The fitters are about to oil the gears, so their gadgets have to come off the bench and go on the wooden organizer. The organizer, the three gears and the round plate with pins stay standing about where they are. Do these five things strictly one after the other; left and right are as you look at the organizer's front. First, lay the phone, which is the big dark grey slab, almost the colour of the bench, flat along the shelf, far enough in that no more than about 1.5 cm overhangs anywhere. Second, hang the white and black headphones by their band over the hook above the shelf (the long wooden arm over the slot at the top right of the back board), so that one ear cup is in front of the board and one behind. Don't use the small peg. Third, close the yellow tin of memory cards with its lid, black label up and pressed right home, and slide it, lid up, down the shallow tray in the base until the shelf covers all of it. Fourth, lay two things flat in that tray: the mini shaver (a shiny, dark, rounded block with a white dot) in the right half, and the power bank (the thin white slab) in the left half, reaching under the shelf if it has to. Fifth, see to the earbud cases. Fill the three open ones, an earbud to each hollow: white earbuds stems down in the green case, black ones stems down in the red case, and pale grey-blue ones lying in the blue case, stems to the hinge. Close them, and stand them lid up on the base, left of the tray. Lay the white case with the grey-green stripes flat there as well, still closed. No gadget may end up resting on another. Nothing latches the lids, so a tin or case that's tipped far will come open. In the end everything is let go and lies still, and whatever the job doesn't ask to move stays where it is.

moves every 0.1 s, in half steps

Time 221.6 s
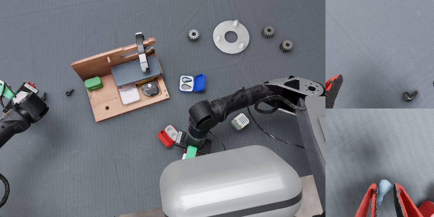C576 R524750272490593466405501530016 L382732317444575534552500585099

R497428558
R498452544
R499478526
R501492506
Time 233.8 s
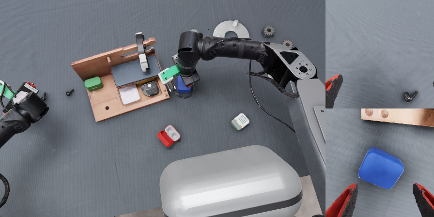C576 R521743338500600501458499591067 L382732317444575534552500585099

R501502496498502500539
R501500496498502500523
R500500498498502500509
hold
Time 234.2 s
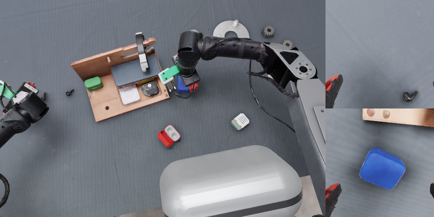C576 R521743337500600500459500591098 L382732317444575534552500585099

hold
hold
R523492508500510500500
R579468531500532498500
R655438554502558498500
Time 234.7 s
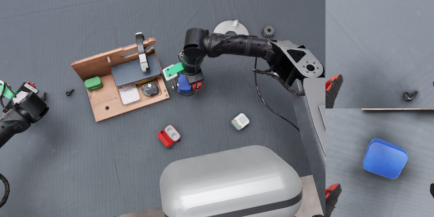C576 R528740339500600499473501596098 L382732317444575534552500585099

R711412567504576499500
R732402555502582498500
R705412533502572500500
R640438515504548501500
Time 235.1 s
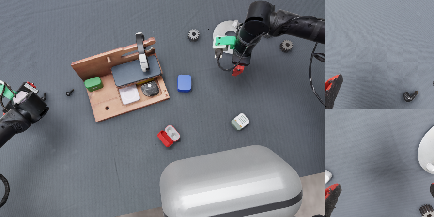C576 R565724346500600499522501597098 L382732317444575534552500585099

R568470507502522500500
R518492501
hold
hold
hold
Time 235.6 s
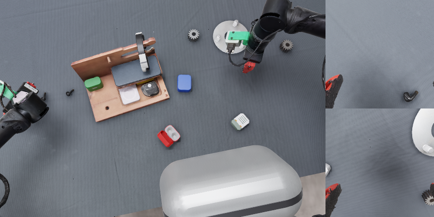C576 R571722347500600500528500596098 L382732317444575534552500585099

L502486490500500500474
L504472480500500500474
L503450464500498500485
L499436451
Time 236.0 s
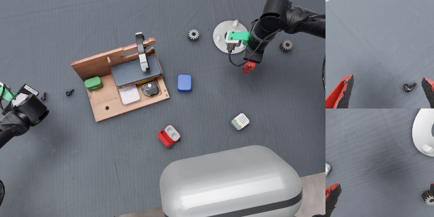C576 R571722347500600500528500596098 L385726313444575535553500585073

L496456467
L490484486
L495500495
hold
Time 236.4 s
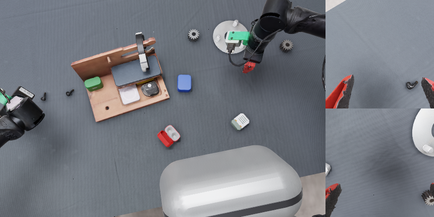C576 R571722347500600500528500596098 L384721311444575535552500585072

hold
L499502496
hold
L528504512500510500500
L610514543500534502500
L720524575499566504500
L830526584504594501500
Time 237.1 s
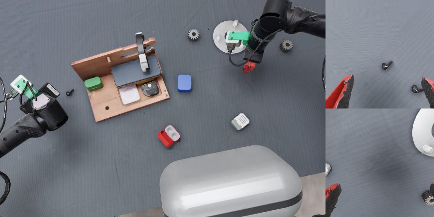C576 R571722347500600500528500596098 L410724319454573550574502567072

L735516549505564497500
L755504518507568493500
L801484492515582495500
L747490486510564490500
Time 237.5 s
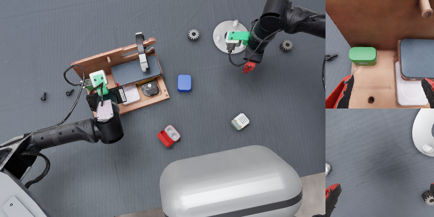C576 R571722347500600500528500596098 L464724323487571569597496522072

L723478463510556488500
L697462452516552491500
L683466447511548486500
L587484472503522493500
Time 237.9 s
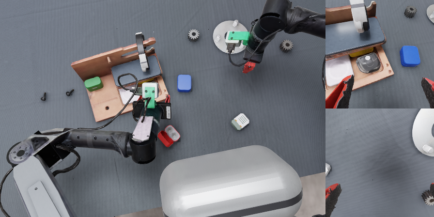C576 R571722347500600500528500596098 L497719315513566574599489492072

L517494497
hold
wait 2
L506506509
L523524527504500501500
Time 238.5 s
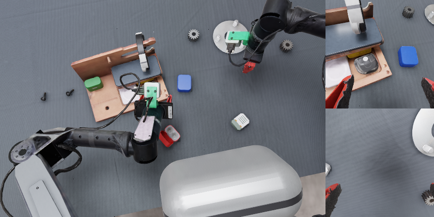C576 R571722347500600500528500596098 L498719317513565575599490491072

L550550546506500503500
L578576552505500505500
L594586553505502505500
L600588543505504507500
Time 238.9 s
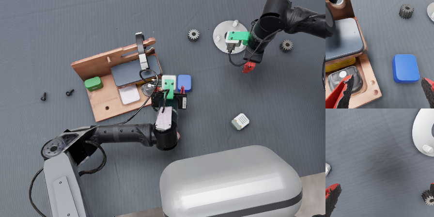C576 R571722347500600500528500596098 L510734328509562578600496491072

L590580531504502509500
L578564517505502507500
L556540507
L529516499
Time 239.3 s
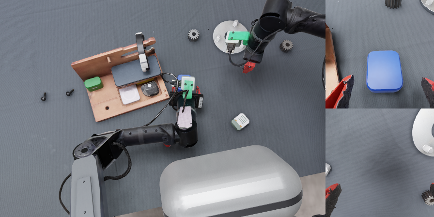C576 R571722347500600500528500596098 L522745331507560579600500490072

L513502498
L504498501
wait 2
L499506506
L498514510
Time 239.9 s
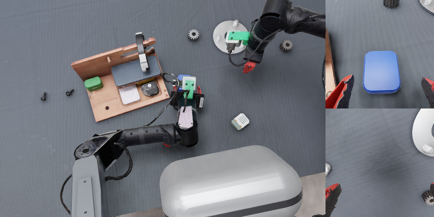C576 R571722347500600500528500596098 L523745332508560580600500490072

L496516511
L497520507
L497520507
L497520507
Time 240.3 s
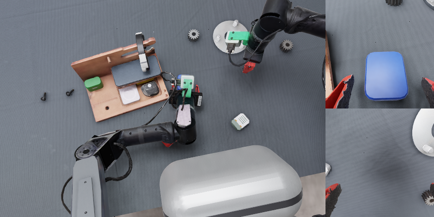C576 R571722347500600500528500596098 L522748334508560580600500490072

L498518508
L500516508
L505516507
L507514507
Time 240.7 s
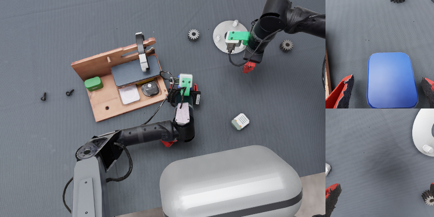C576 R571722347500600500528500596098 L521752337507560580600501490072

L509514506
L507516505
L508510502
L506504499
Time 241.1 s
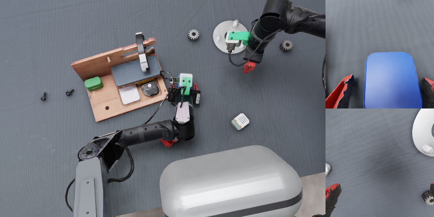C576 R571722347500600500528500596098 L521754338507560580600501490072

L506500499
L504500499
L504500499500500500460
L504500499500500500460
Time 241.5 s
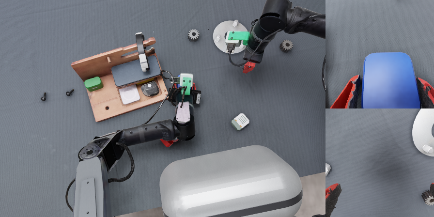C576 R571722347500600500528500596098 L522754338507560580600501490055

L502500498500500500460
L500502498500500500460
L500500498500500500460
L500500498500500500460
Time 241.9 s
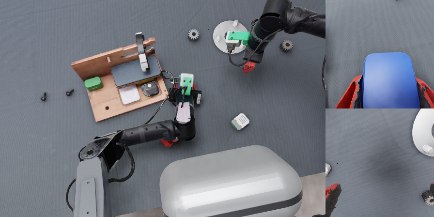C576 R571722347500600500528500596098 L522754338507560580600501490052

L498484500
L494468501
L504448491500504498490
L509434485504506499490
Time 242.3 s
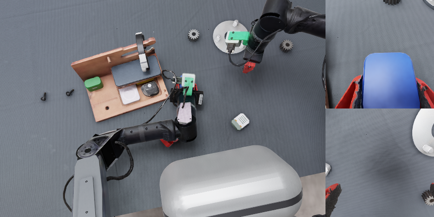C576 R571722347500600500528500596098 L523748335509560579599500489052

L522428470503508494490
L530426459502510492490
L535422458503510493490
L537422458503510493490
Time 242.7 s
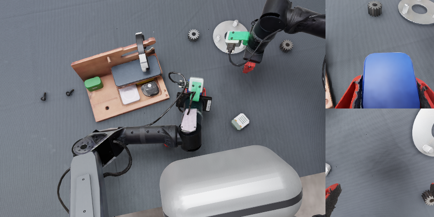C576 R571722347500600500528500596098 L530735326517559579598495482052

L539422455504512491490
L539420455504512491490
L523450474503506494490
L509478494
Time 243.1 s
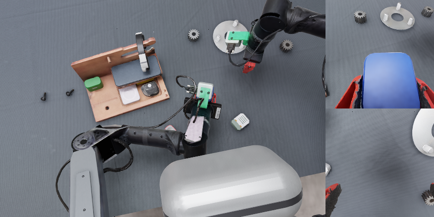C576 R571722347500600500528500596098 L535724319525558578597490477052

L500494502
L499496504
L499496504
L500494502
L500496502
L500496502
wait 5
L487504504
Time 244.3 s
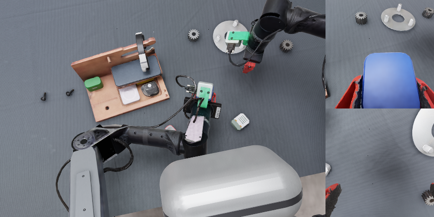C576 R571722347500600500528500596098 L535723319524557578597491477052

L448518508498492502490
L391538514497480504490
L334558515495468505490
L296572504493462507490
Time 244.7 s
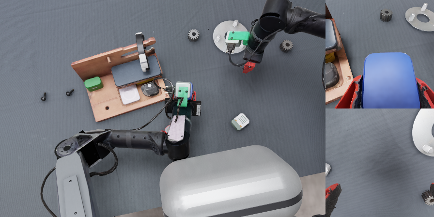C576 R571722347500600500528500596098 L515729322513558580599491491052

L272570491492460509490
L261562475494458509490
L265548459496460511490
L284538446496464511490
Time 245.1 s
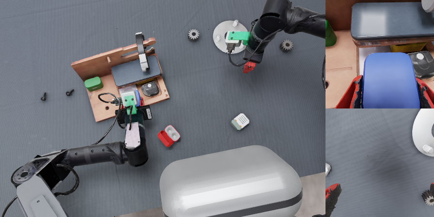C576 R571722347500600500528500596098 L472739317488560579598496518052

L315526444496470509490
L357516450496476509490
L409508466498486508490
L461506482499494504490
